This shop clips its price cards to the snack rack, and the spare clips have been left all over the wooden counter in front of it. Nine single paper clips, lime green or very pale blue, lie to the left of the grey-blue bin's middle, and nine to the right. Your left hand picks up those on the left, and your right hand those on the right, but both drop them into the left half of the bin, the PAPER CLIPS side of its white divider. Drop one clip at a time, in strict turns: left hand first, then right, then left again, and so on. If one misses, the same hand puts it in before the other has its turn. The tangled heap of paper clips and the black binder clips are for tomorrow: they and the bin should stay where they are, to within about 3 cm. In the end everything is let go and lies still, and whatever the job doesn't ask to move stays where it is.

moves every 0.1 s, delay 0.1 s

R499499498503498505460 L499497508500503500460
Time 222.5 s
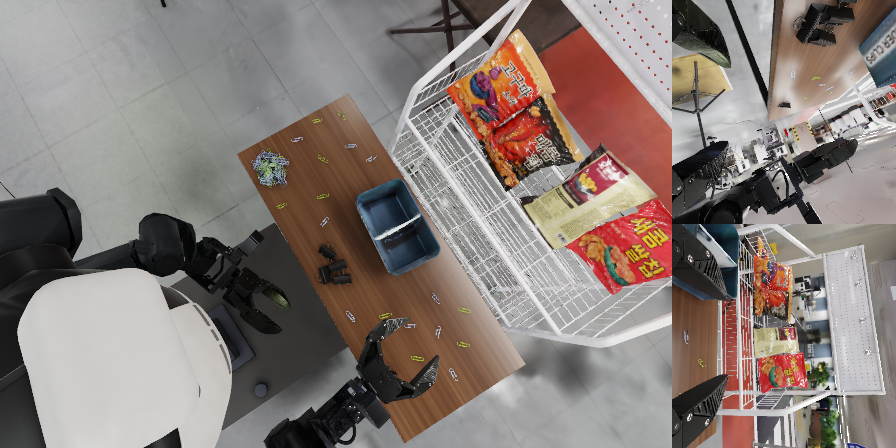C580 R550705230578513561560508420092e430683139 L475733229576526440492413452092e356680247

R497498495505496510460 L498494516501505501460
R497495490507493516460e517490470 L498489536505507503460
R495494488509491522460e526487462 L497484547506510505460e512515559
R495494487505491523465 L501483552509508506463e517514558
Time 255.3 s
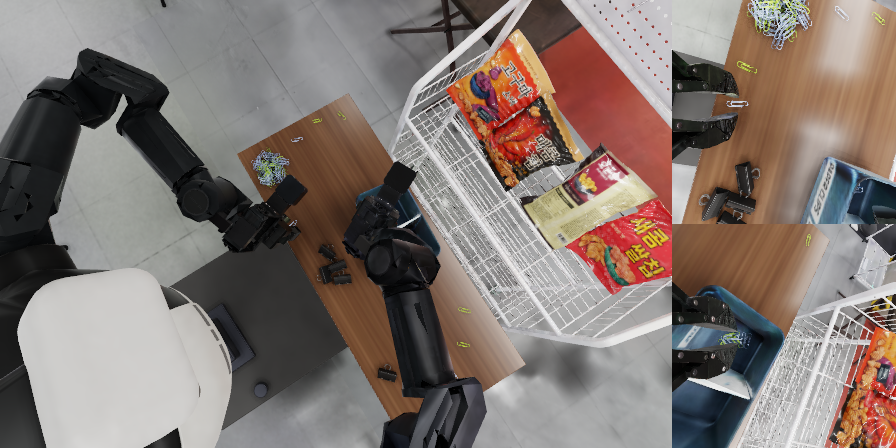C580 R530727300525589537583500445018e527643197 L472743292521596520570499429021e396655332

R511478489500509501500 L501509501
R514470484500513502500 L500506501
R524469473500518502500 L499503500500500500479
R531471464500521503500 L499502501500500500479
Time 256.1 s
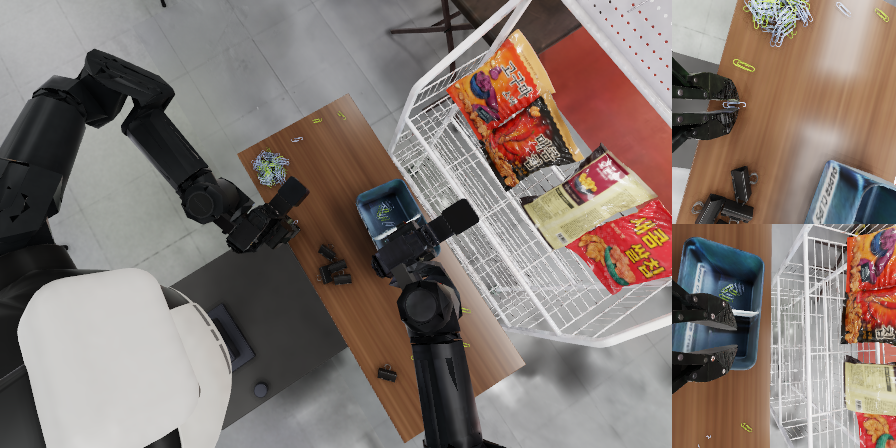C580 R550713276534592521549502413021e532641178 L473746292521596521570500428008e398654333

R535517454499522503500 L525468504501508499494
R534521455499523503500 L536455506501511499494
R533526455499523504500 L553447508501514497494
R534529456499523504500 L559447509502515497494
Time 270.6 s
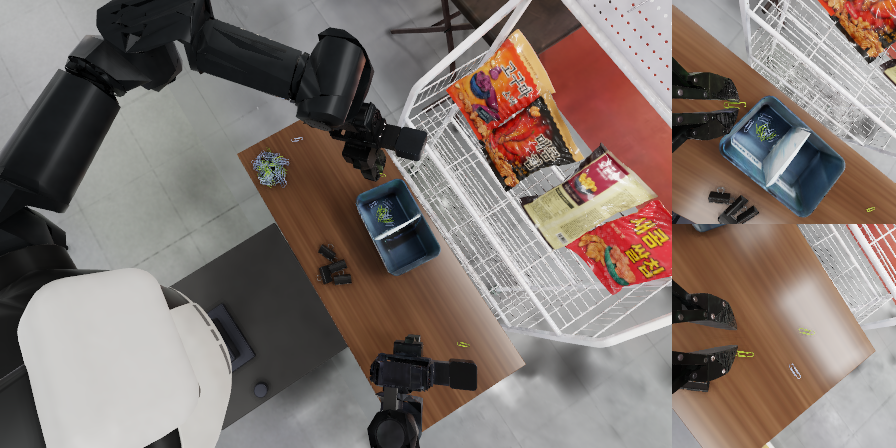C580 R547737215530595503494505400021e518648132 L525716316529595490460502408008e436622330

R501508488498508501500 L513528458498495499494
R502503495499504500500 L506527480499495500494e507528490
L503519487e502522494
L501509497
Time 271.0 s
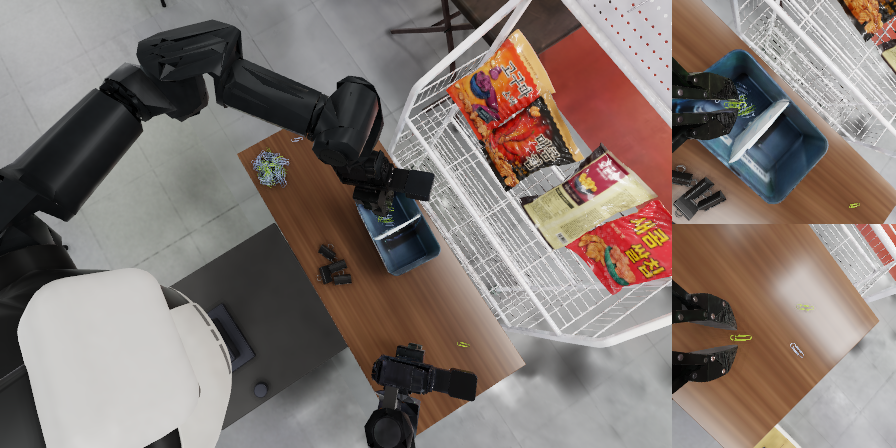C580 R548741209529596495482500402021e517651132 L531726298531594490468500405008e442633324

L500502499
hold
hold
R503505500 L500500501501500499515
R506510499 L500500501501500499515
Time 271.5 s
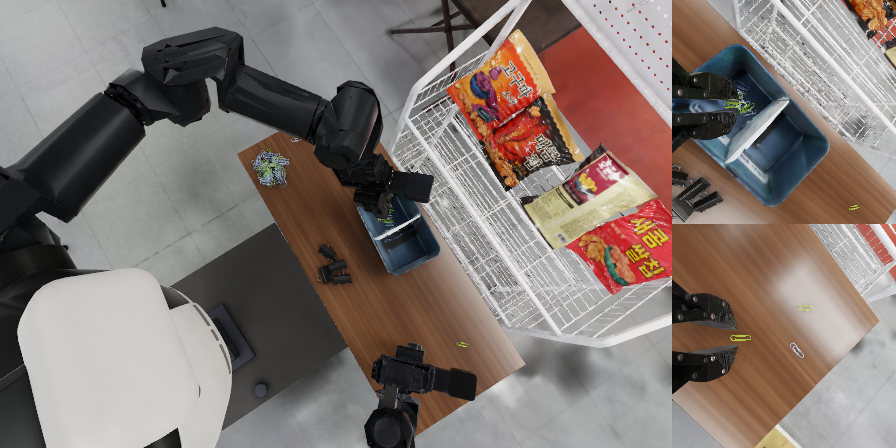C580 R548742209529596495482500402021e517651132 L532727297532594490469500405008e442635324

R506512498 L497495502499501500512
R504511497 L496489504498502501506
R501508498 L490479511497504501500
R500506499 L484473515496505501500
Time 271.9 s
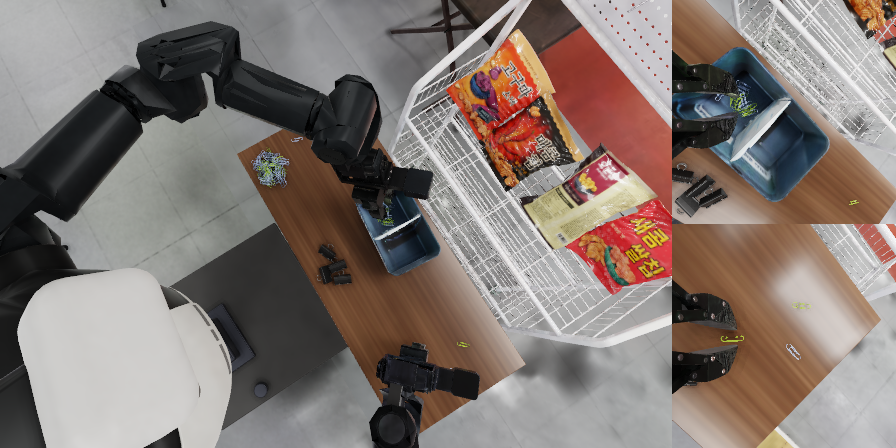C580 R550745208529595495481501402021e517652133 L530724297531594486466497406021e440633325

R499504500500500501480 L472474529496504502500
R499502500500500501480 L463479534495504502500
R499500500500499500487 L457490541497502501500
R499500499500499500494 L456499541497500501500
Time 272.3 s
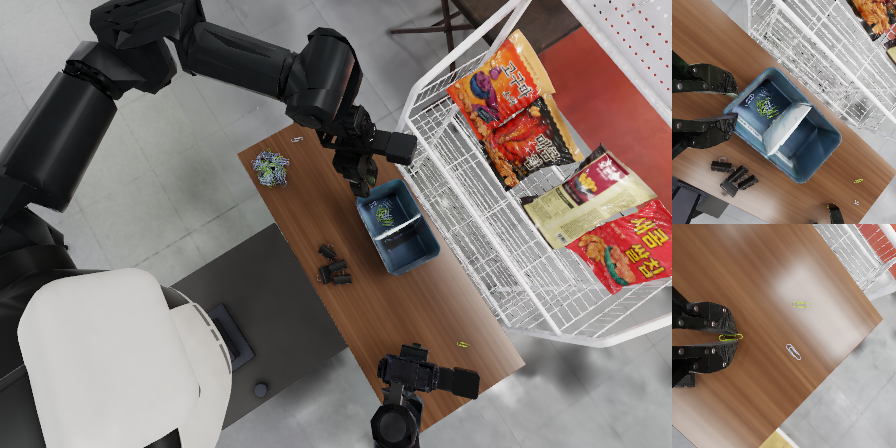C580 R551746208529596495481501402008e517652133 L518715309527593477461489409021e429626333

R498492502502499499494 L454508539498496502500e454505515
R497484505505498499494 L455513539500493501500e453509512
R495470523510496497494 L456518535500491501500
R493458538514494496494 L457521536501489501500
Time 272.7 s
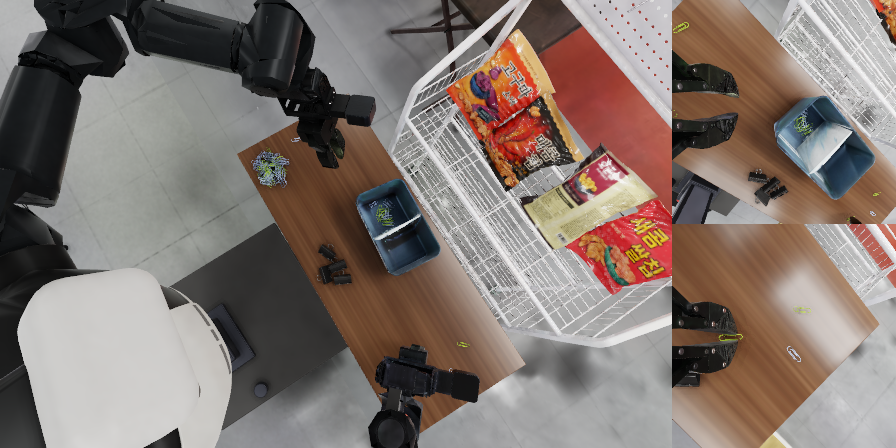C580 R550742210530595500483506402008e516650131 L500718326527594477468487406021e410627339

R488454555516490496494 L458525535503485501500
R488455561514488497494 L458529533504482501500
R485460568511486497494 L463531528504481501500
R486464570509485497494 L466531527505480502500
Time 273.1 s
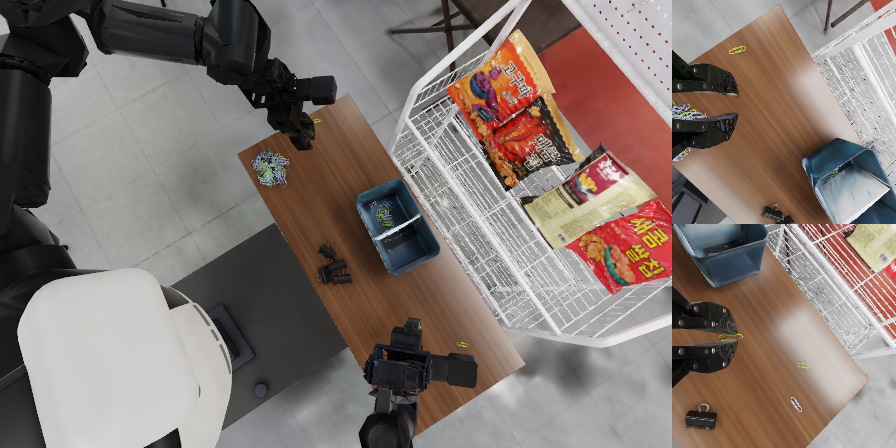C580 R546727228533592520495523403008e518649132 L486727339530594487487491401021e396629341

R485470572505483497494 L473528520505483502500
R488474572502483496494 L479523516505485501500e484513496
R487482574499481495494 L487516509503490501500e489511497
R487491573495480493494 L491512504501493501500
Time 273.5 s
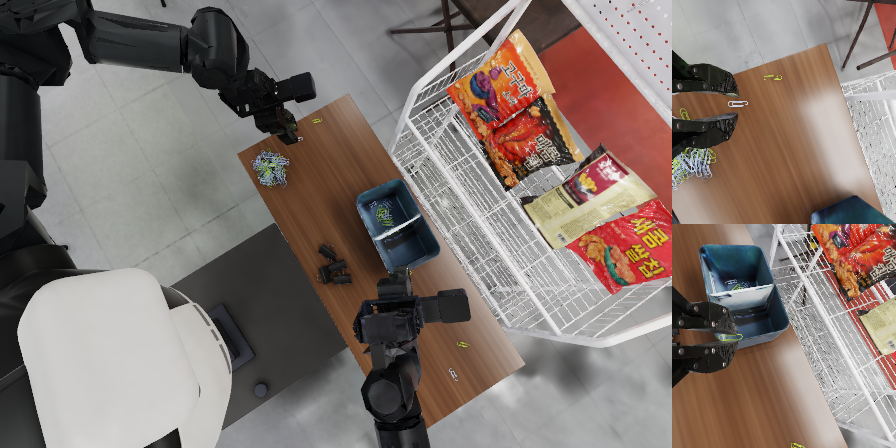C580 R538714262529589536523530407008e524654153 L474739350529596503513499401021e388633340

R487504571492479491494 L497505502501496500500
R488514570490478489494 L498502500
R493526553489481489494
R497531539490484489494
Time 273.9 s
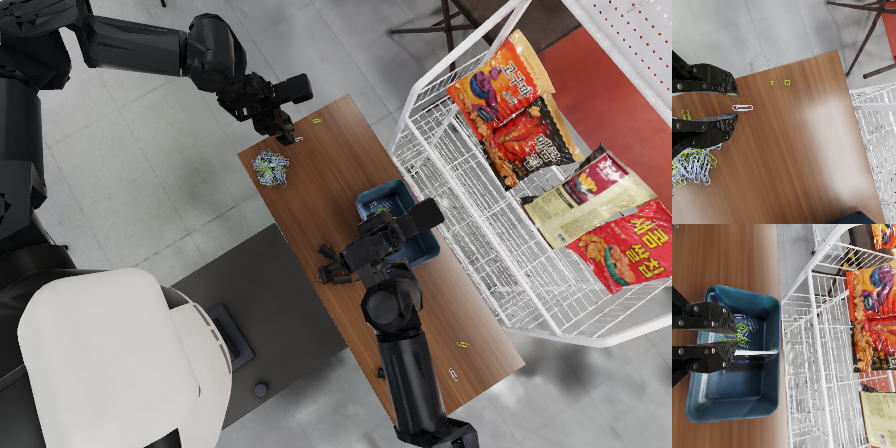C580 R531717291529589535554515417008e526654183 L472741351528596506518500402021e387635339

R501527521492490492494
R500519511494493494494
R503509504497497497494
R500503501
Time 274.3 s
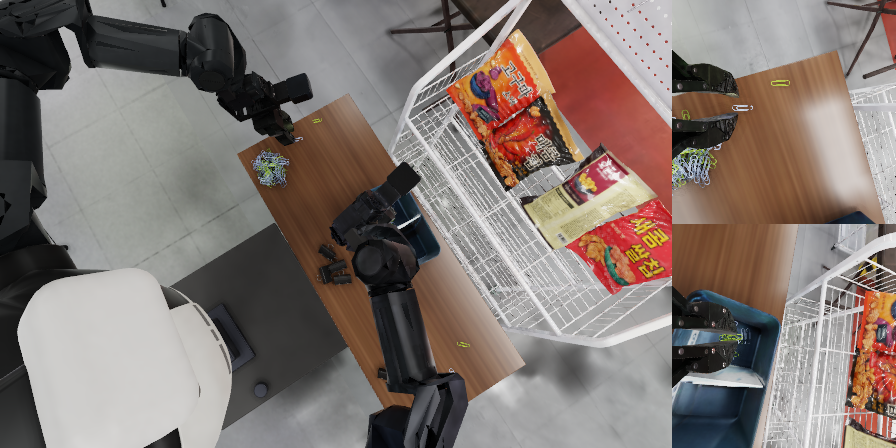C580 R531725300534589531566501425008e523652197 L472741351529596506518500402021e387635339

hold
hold
hold
R500500500500499499515 L503506499
R500500500500500499515 L507512498
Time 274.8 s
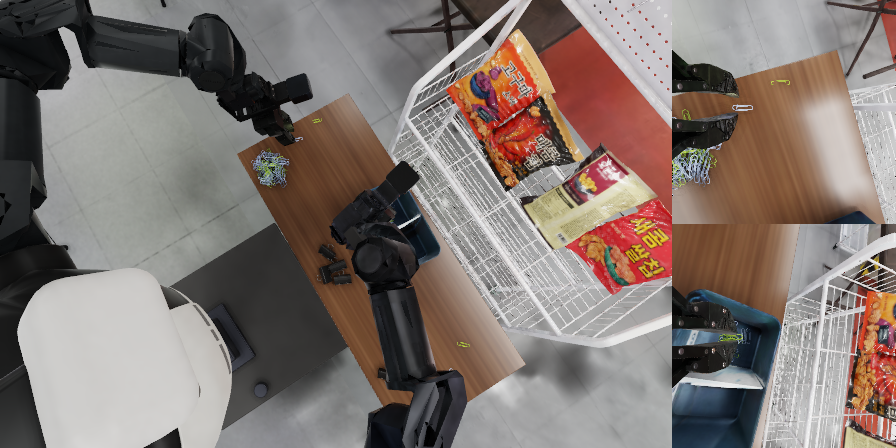C580 R531726300534589531566500425008e523652198 L473741351529596506518500402021e387635339

R501495497500499501512 L506513498
R502490495501499502505 L504512499
R510478487502500502500 L501508501
R512471481503499503500 L500506500
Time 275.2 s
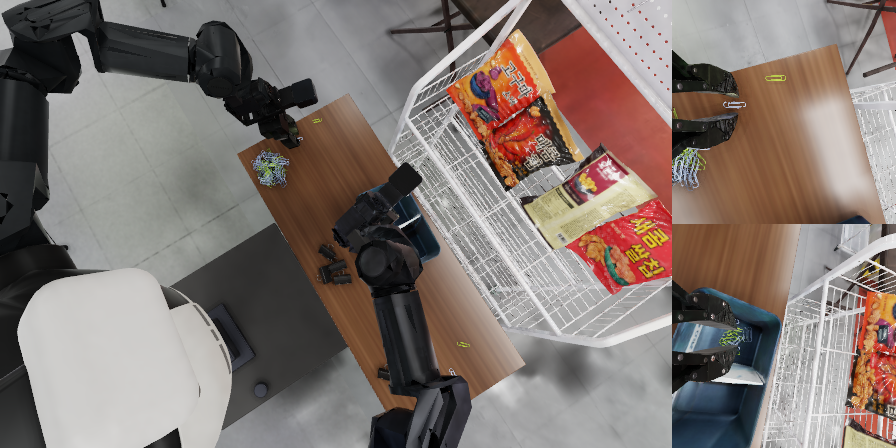C580 R531724298532590531567502426021e524651195 L475745350529596506518500402021e390637339

R521469469504501503500 L499504501500501500479
R525471460504502504500 L499502500499501500479
R529482452503504504500 L499501500500500500486
R530491451503506504500 L499501501500500500494
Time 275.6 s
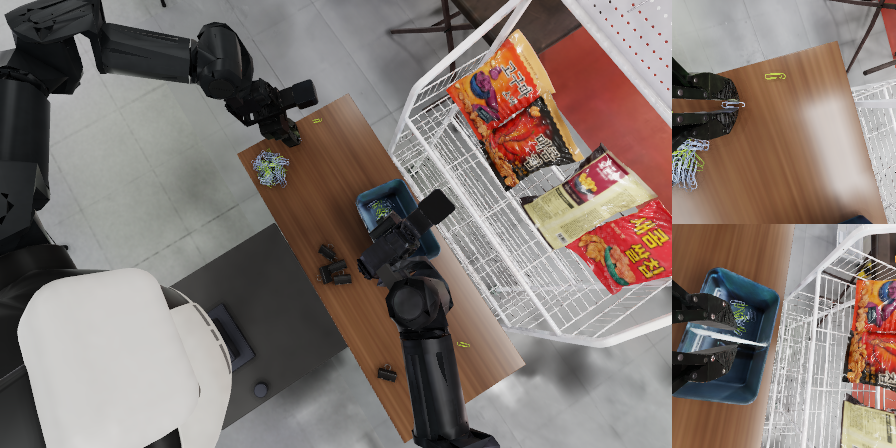C580 R538714286528590534566508425021e530647181 L475746350529595505518500402008e390638339

R529504448502509504500 L503495496500500500494
R529510448501511503500 L507488493500500500494
R527517449500514503500 L521472482
R528520450499516503500e489508463 L532460474
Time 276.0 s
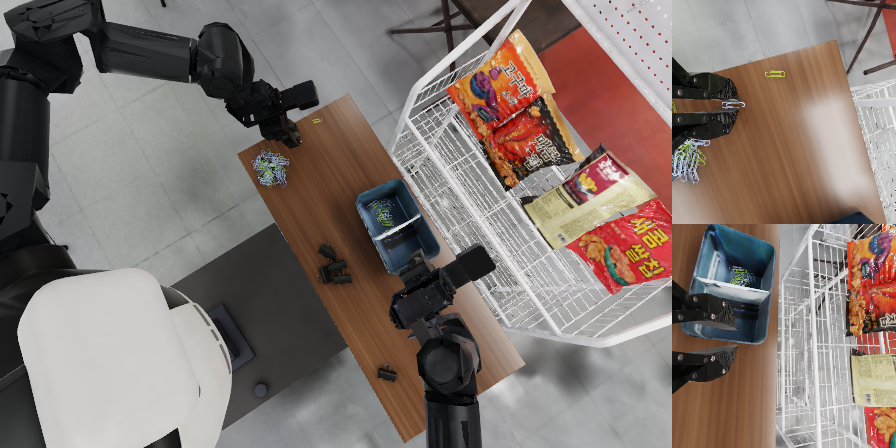C580 R552715262527590533553514417021e530645159 L476743348528596505519500402008e391637339

R527524451498518503500e488511470 L544454463500500497494
R527526451498520502500 L548454459
R527529451496523502500 L551459454
R526529451495525503500 L553463454500501498494e543510493
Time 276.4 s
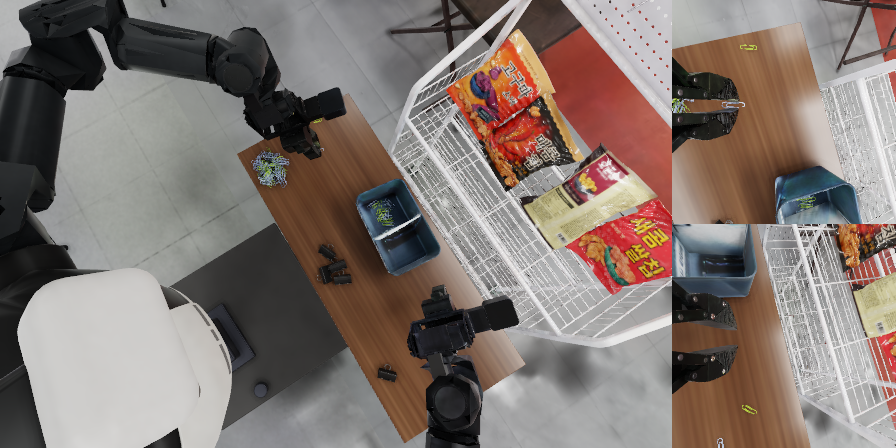C580 R563725242531592522528513405021e526647147 L492726333529595506520500402008e401637339

R525528455494525503500 L554472453e546513489
R525528456493525503500 L555479450499500497494
R519523466494522503500 L555492450
R515518472495518502500 L554502451
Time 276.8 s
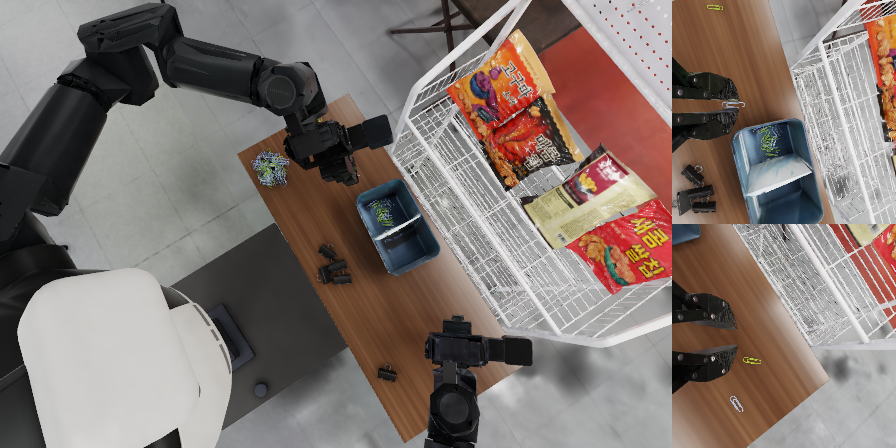C580 R573736224531595502493505400021e524650145 L514716313532595506520500402008e420640334

R511511482497512501500 L541518460500500499494
R508507487498509501500 L531527472
R505503495499505501500 L515528487
R502501499 L507521492
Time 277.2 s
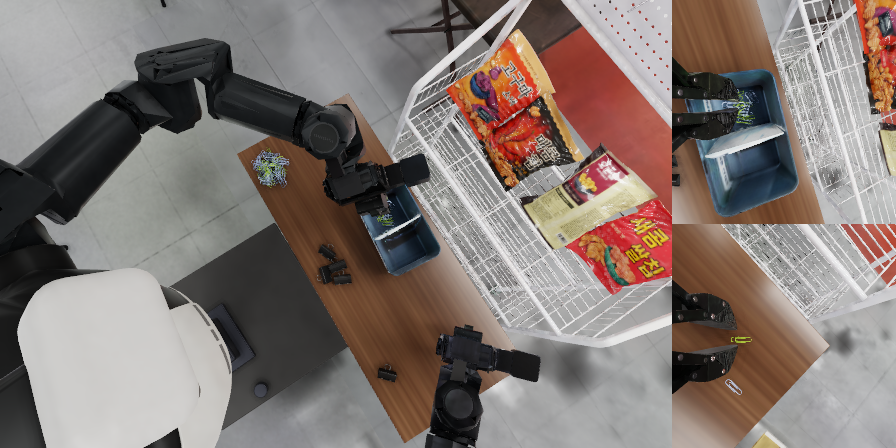C580 R577741217529596493476500403021e523653147 L530723298534594506519500402008e436645325

L503510500e502509495
L501503499e500506497
L501499500
L501499500
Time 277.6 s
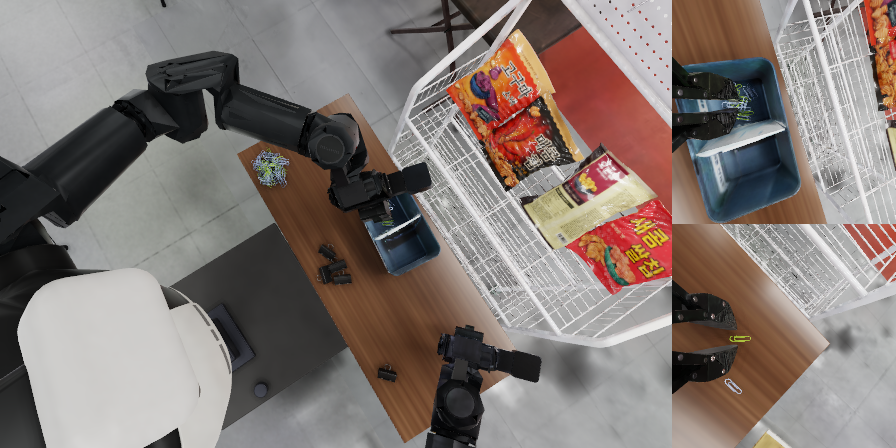C580 R577741217528596493476500403021e523653147 L531727297533594506520500402008e437648322

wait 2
R503505499 L500500500500499500515
R505511497 L500500500500499500515
R505513496 L499494500500500500512
R503513496 L499488501500500500506
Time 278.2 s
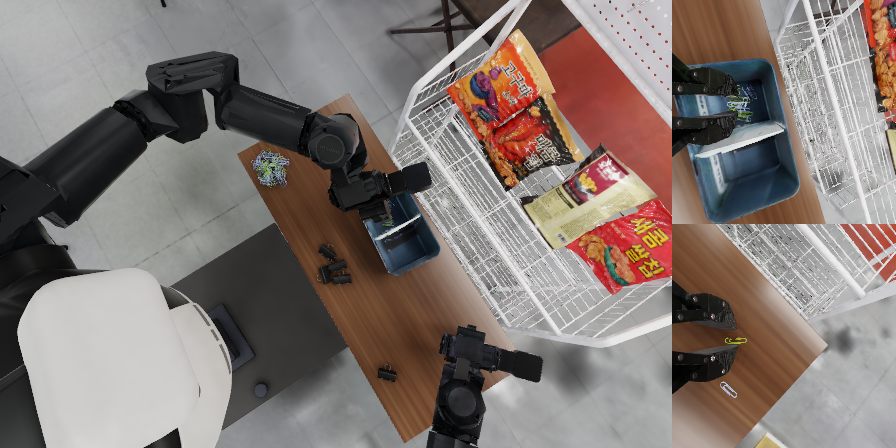C580 R579743217529596493475501403021e523653148 L531727297533594507520500402018e437648323

R501510497 L495479508
R499507497 L491474515
R499504498499499500480 L482478529500499500500
R499503499499499500480 L475485538
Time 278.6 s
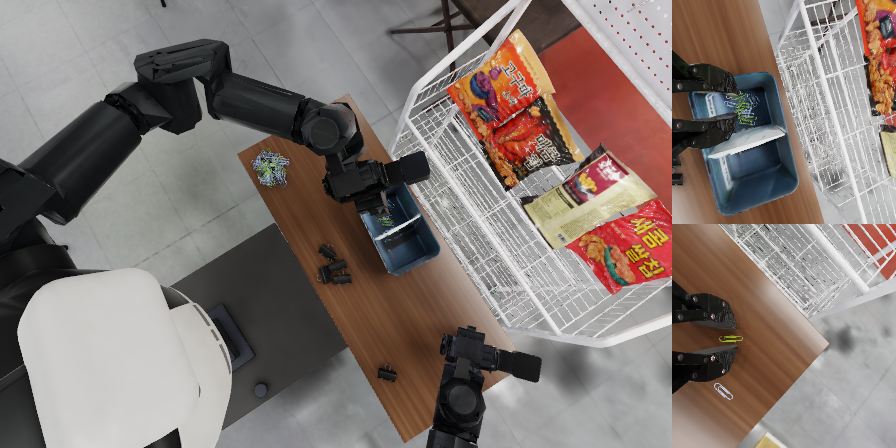C580 R579745216529596493475501403021e523654149 L529720300533594506520500402021e435645325

R499502499500500500487 L469497547500499501500
R499501499500500500494 L467504548
R496494503500499498494 L466511551501498501500
R494487507500498495494 L466516549e469503509
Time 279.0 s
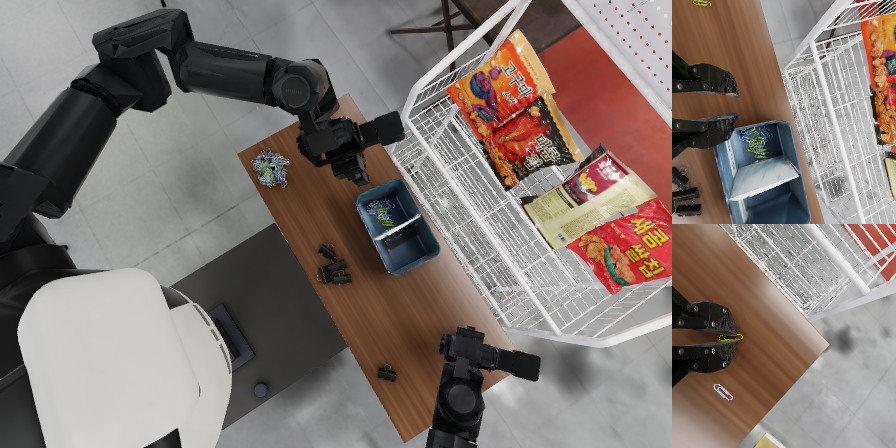C580 R579745217530595493476500403008e523654149 L516718320532595506521499402021e421641333

R485475525502495490494 L466520547500499502500e472505506
R477466538503492487494 L466521547
R466463553505487488494e502501507 L467522547
R463463559505485489494 L466524547500498501500
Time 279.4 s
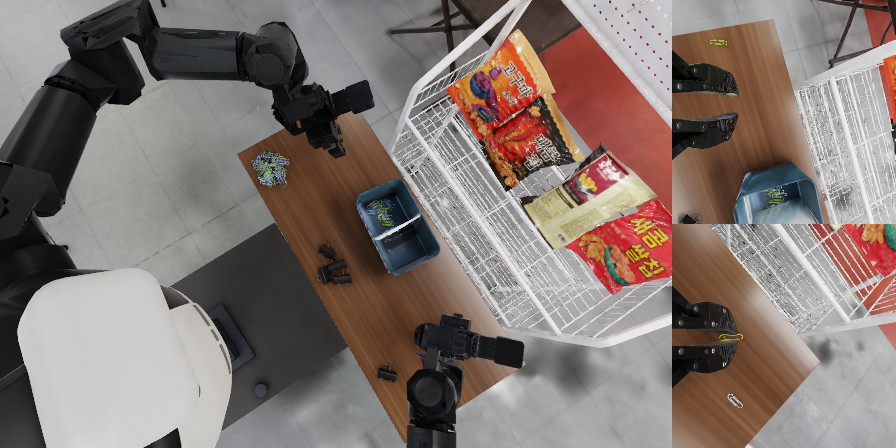C580 R574734227545589498484506401008e523655148 L503726339531595506522499402021e410642337

R462465562505482490494 L468525544
R462468563505480492494 L470526542501498502500
R461473562503477495494 L475522532
R461475564502475497494 L480519525
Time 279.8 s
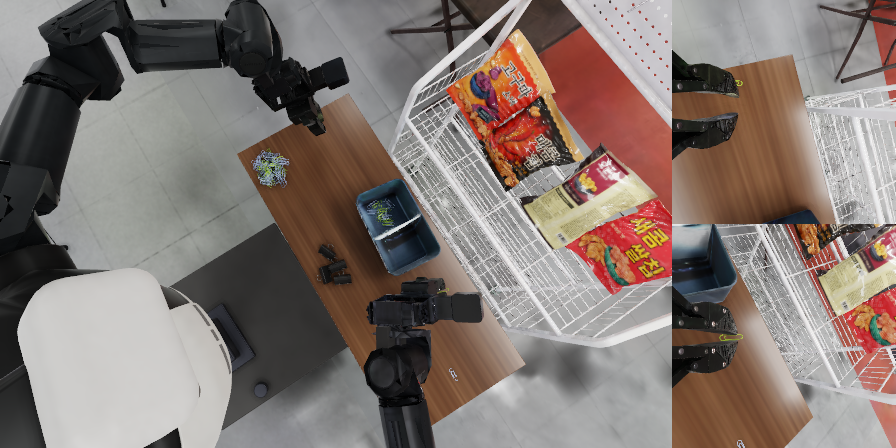C580 R561722249554583514507512401008e524656155 L492735355530595507523500403021e403641338

R462481565499473499494 L487513517
R463487565497472499494 L490509512
R466499563495470500494 L495504506
R467510561492468501494 L497502503
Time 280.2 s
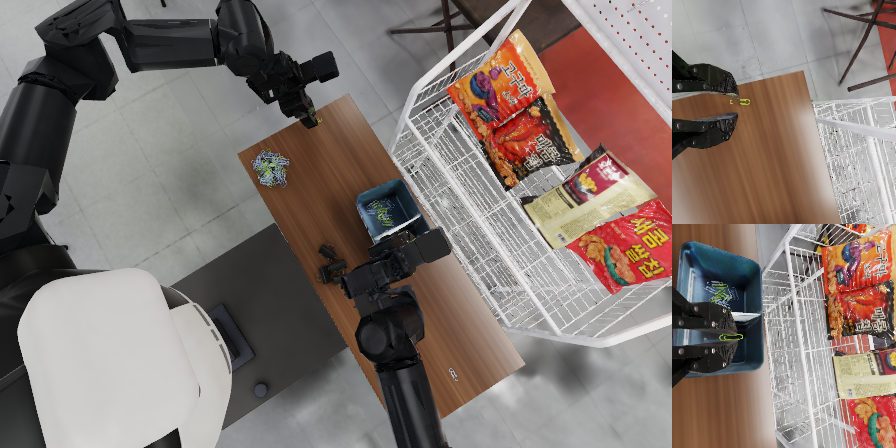C580 R544714276546582534545511411008e528653169 L487740362529595507523500403021e401641338

R477521547490472500494e496491553 Le501504499
R485528536490476499494e491493549
R493526520492484499494
R499517511495490499494
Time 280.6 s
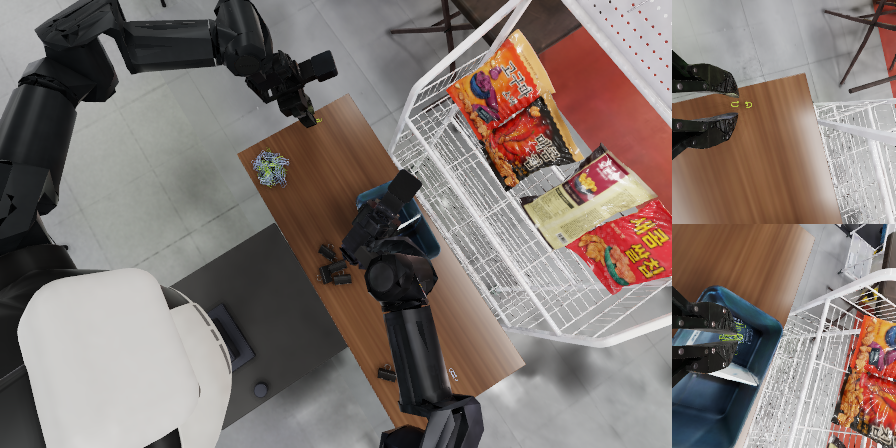C580 R530723298527588539580502440008e526649192 L486740363529596507524500403021e400642338

R502509503497496500494
R502503500
hold
hold
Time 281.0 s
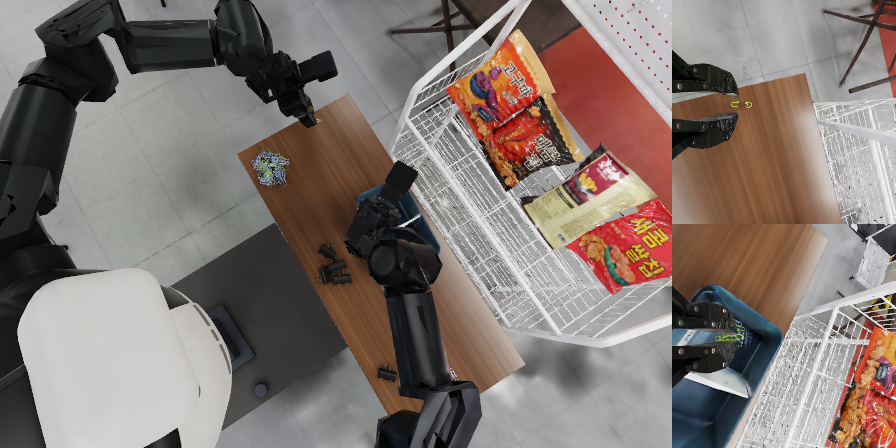C580 R531727300525589538584500445008e525648197 L486740363529595507524500403021e400642338

hold
R500500500500500499515 L502507501
R500500500500500500515 L504514502499500501500
R500494496499496500512 L503515502
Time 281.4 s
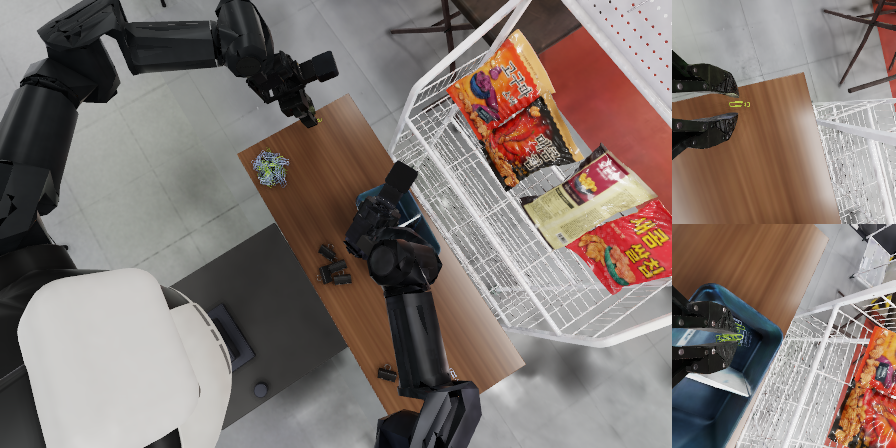C580 R531727300526589538584499445009e525648197 L487741363529595507524500403021e401642338

R503488492497493500505 L502512503
R511477481493488500500 L502507503
R515470472491483500500 L500505501
R525469459490480499500 L499503501500500500479
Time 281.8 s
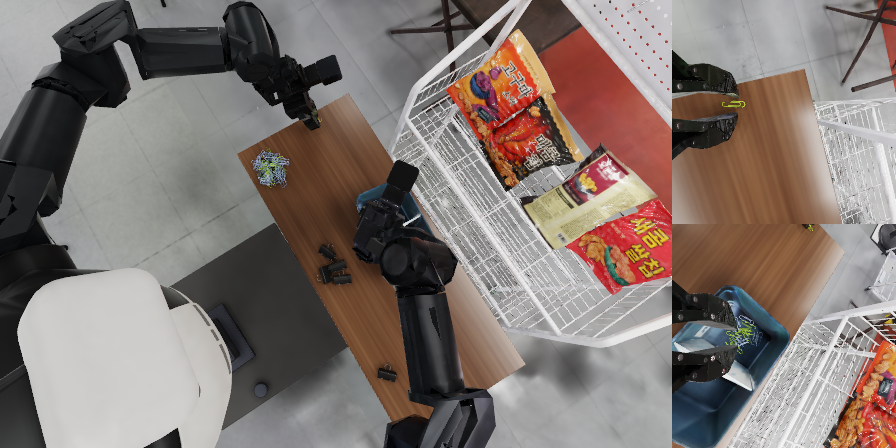C580 R531721294518592534591497459021e528641195 L488746363528596506524499403021e405644337

R528474448489477499500 L499502501500500500479
R528484447491480498500 L498501500500500500486
R523491451493482498500 L498502499500500500494
R517500454494483499500 L501495495500500500494
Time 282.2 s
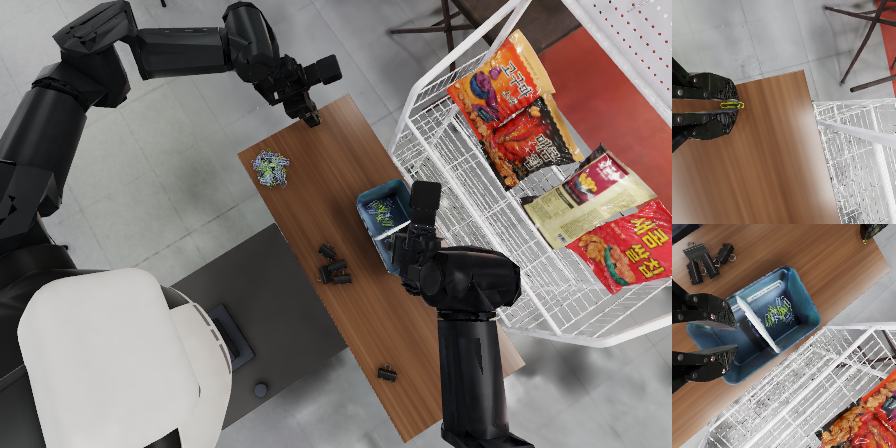C580 R540713277511596527599493486021e532628189 L488746364529596507524499403008e404645337

R517502456495485499500 L504489491500500501494
R517508454496485499500 L516472478
R518511453497485499500 L527459468500501498494
R519517446498484500500 L538452454500502496494
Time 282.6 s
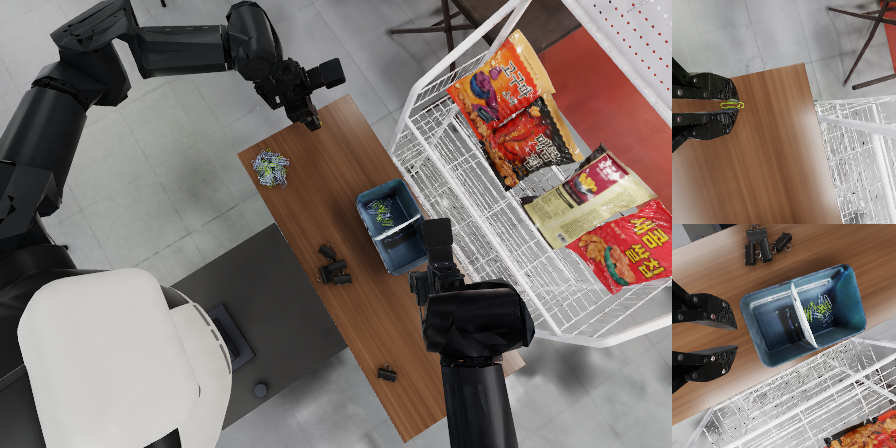C580 R549715256506597521599491512021e535623173 L490740357527596507524500403008e406644337

R520520442499484500500 L538454450
R520525438500485501500 L542459444500502498494
R519527441501486503500 L543463444500502498494
R520528441502489504500 L543471441e534510486
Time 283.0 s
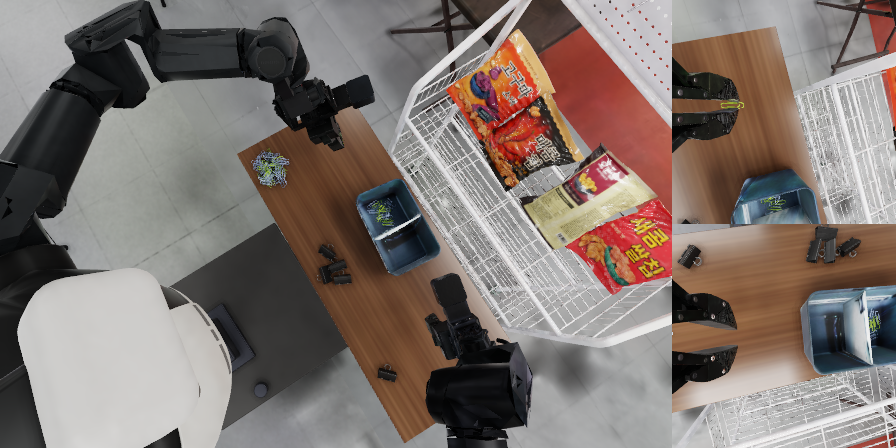C580 R558723234501597523593491535021e532621152 L505723336529596507523500403008e414644335

R522528443504491505500e484518459 L544477440500501497494e537512482
R522528446505493506500e485520468 L543492437499501497494
R521528449505495506500 L541503438
R520522457504496505500 L531518450
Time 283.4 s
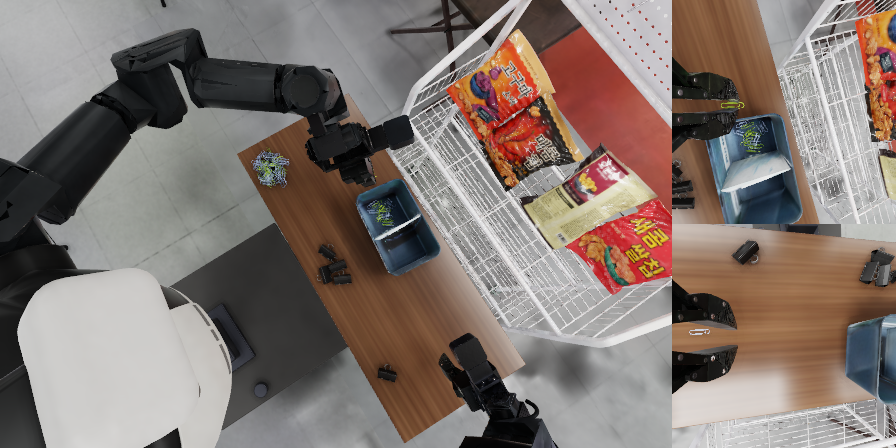C580 R566734212490595528588495548021e527626138 L523717312532595507522500402008e428648328

R517519461503498505500 L523527464
R512514472502499504500 L512527483501500500494
R508510481501499503500 L506520490
R503505492 L502509500
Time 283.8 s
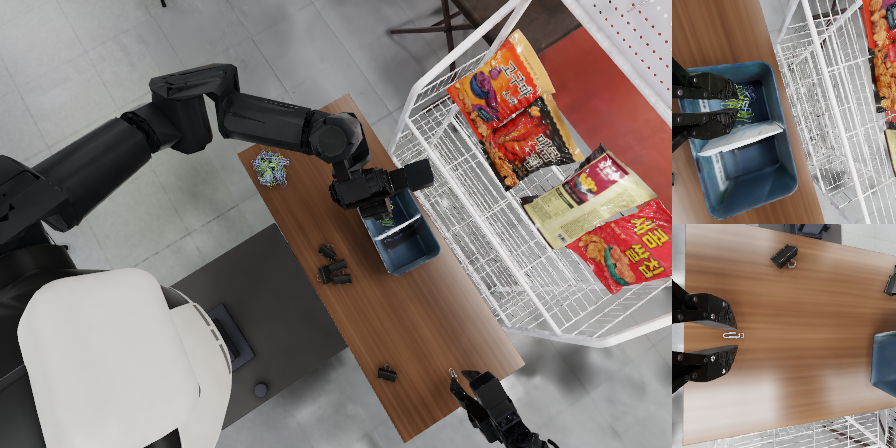C580 R571740199482593532586499551021e526630137 L531726298532594506520500402008e437653319

R502502496 L501503500
hold
hold
hold
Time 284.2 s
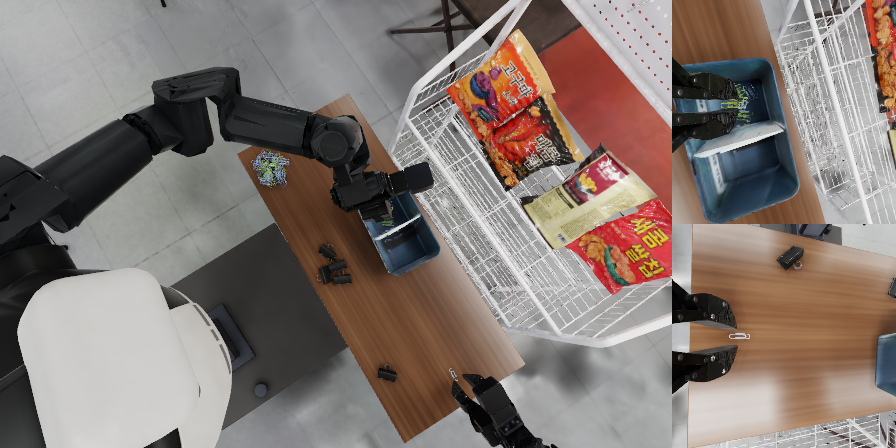C580 R572741198481593532586499552021e526632138 L532727298532594507521500402008e438654319

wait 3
R498506503 L500500501500500500515
R496513505500501500500 L500499501500500500515
R495513505 L499496502501502498512
R496511502 L499493503502503497506
R498508500 L497484506504507493500
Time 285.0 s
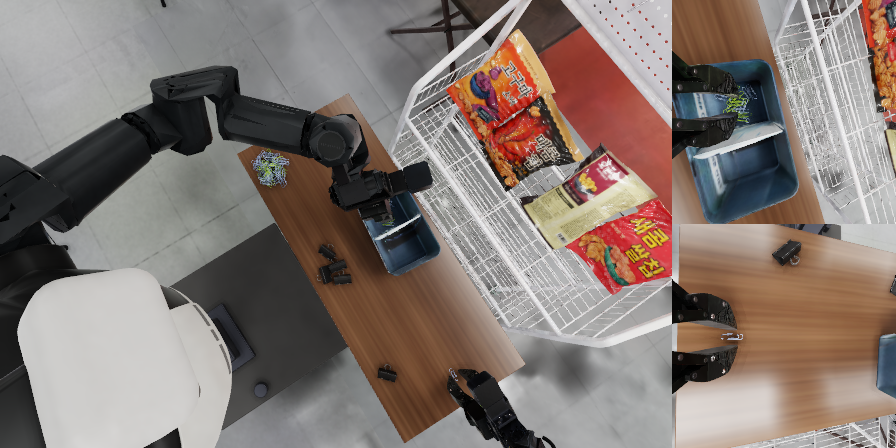C580 R571744200481593533586499551021e527633139 L532727298534594507519501402020e436653320

R499506499 L496476509505510490500
R500503499500501500480 L492468518506511490500
R500501499500501500480 L489463522506512489500
R499501498500500500487 L486465533505508492500
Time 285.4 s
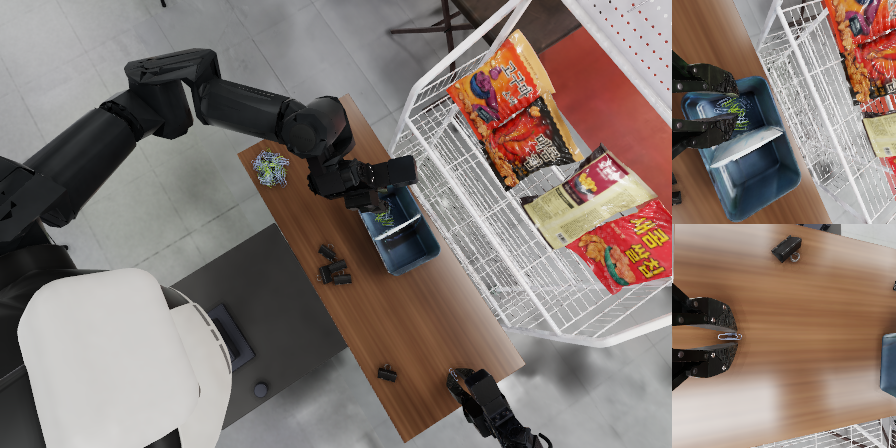C580 R570746200482593533586499551011e527634140 L529717304546588508506506400021e427651327

R499501498500500500494 L482471539503504495500
R497494503500502500494 L481482543500499500540
R495487508500504501494 L479491546498495504540
R489475527501507501494 L481497542496492507540
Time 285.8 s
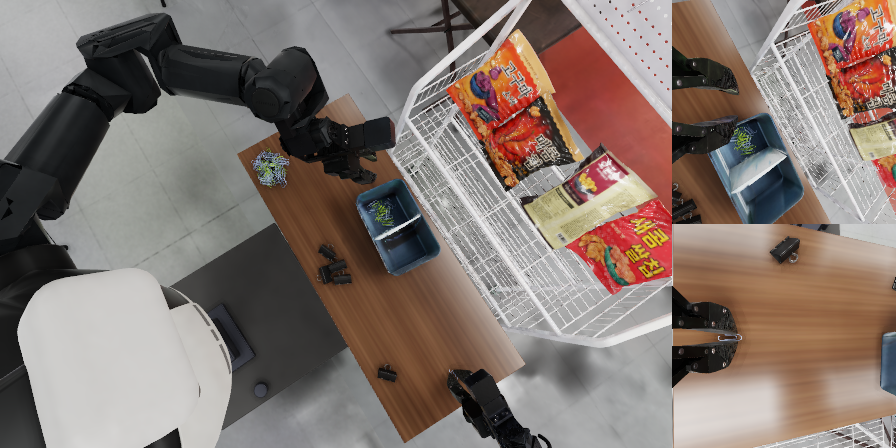C580 R570746200482593533587499550008e527633139 L522709317551586508502508400029e416645334

R485467541502510500494 L483500539495489509540
R478461558503511499494 L487501529495490509532e511492500
R475461563503512500494 L490501523495491509522
R472463567503512500494e507497514 L494499514496493506510
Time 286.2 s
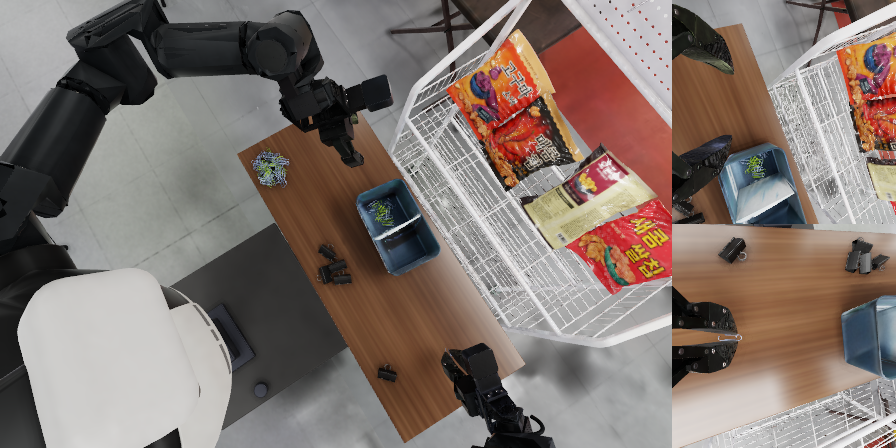C580 R565735213487592536594500535008e526628137 L515709332539592508514503401080e416641336

R473465567502512499494e510501523 L497498511498495504500
R469469569503512500494 L498500504
R471472569503512500494
R473477568502513500494 Le498492503
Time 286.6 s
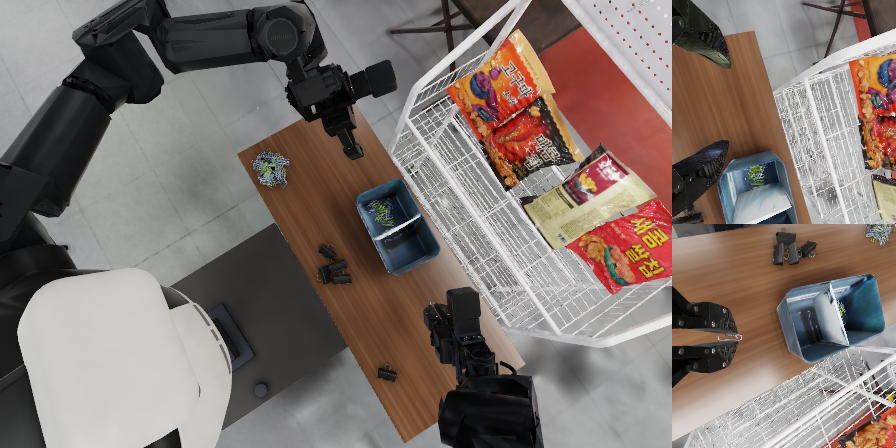C580 R553721244496591541599499512008e531628148 L513709337532594507521500402091e419638335

R474480569502513500494 Le498491503
R474487568502514500494e503524556
R474492569502514500494e497529559
R473504568503514501494
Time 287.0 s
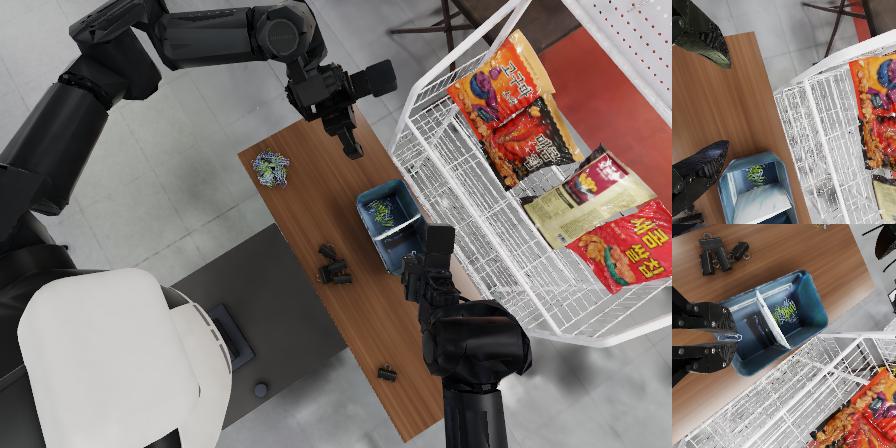C580 R542714272505590543600498492008e534633170 L513709337532594507521500402091e419637336

R475514565503514501494
R480524550501512502494
R485528538501510501494
R494524522501508500494 Le498492502
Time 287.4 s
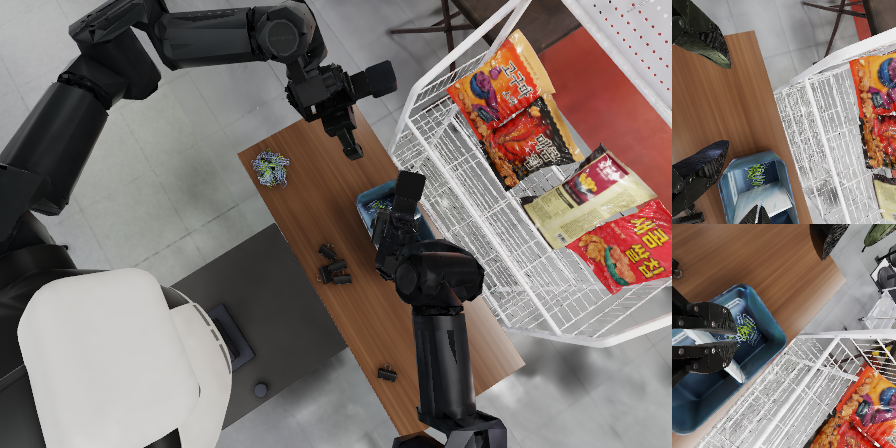C580 R532720296512589544597500474008e529643191 L513709337532594507521500402091e419636336

R493519512500505501494 Le498492502
R500509505
R499503502
hold
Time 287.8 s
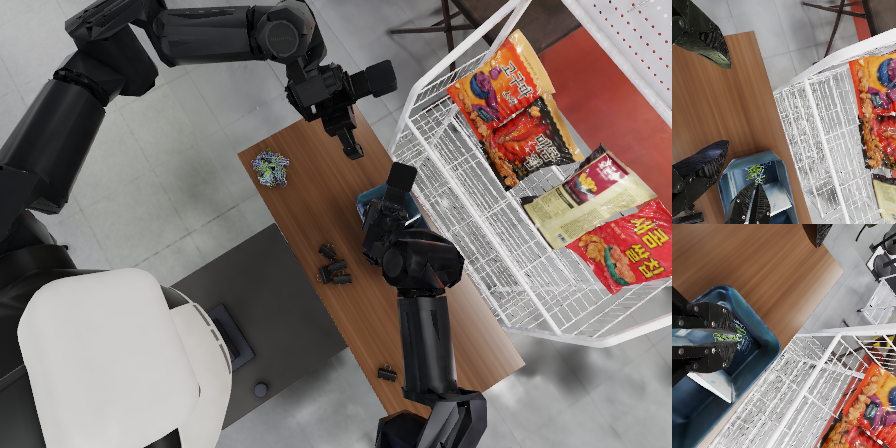C580 R530726300514589544595500469008e526647196 L513709337532594507521500402091e419635336

hold
hold
hold
hold
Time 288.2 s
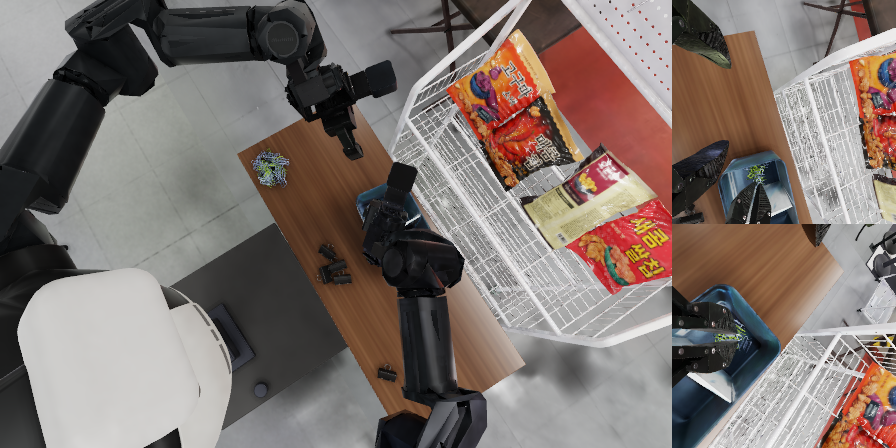C580 R530726300514589544595500468008e526647196 L513709337532594507521500402091e419635336

hold
R501500500500500500515
R500500500500500500515
R500500500500500500512
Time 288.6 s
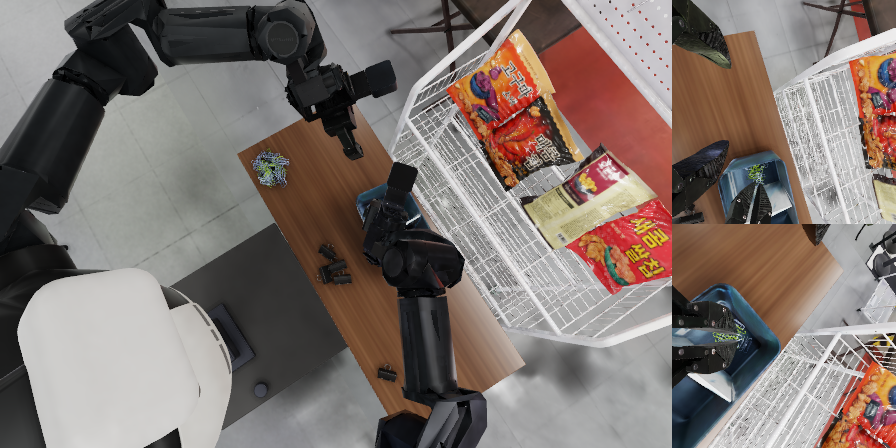C580 R530726300514589544595500468013e526647196 L513709337532594507521500402091e419634336

R500500500500500500505
hold
hold
hold
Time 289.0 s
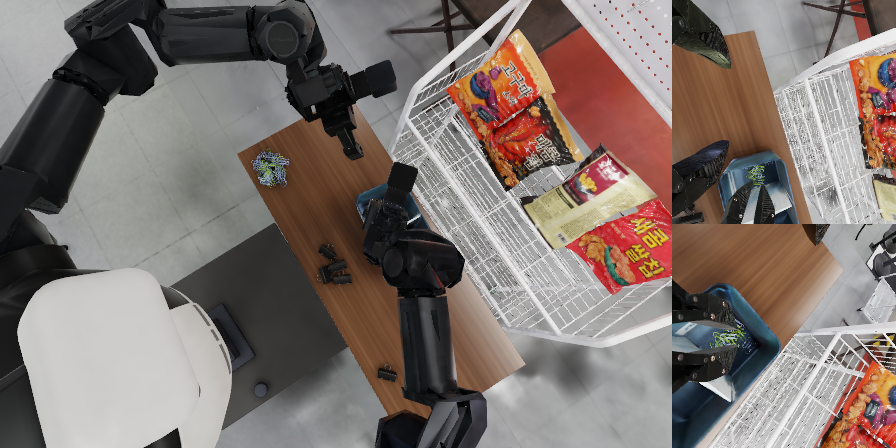C580 R530726300514589544595500468021e526647196 L513709337532594507521500402091e419634336

hold
R501491498
R503483497
R517470483
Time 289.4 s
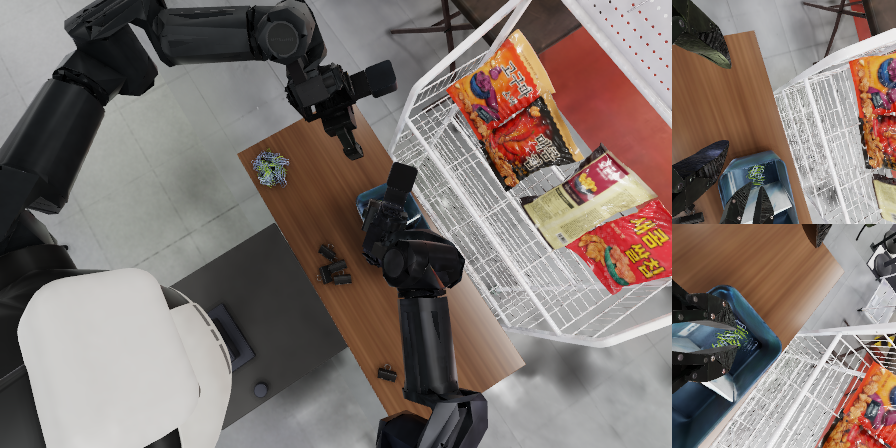C580 R530725300514589543595500468021e526646194 L513709337532594507521500402091e419634336

R528462469
R542465456501500498540
R544471451501499499540
R541482452500500499540
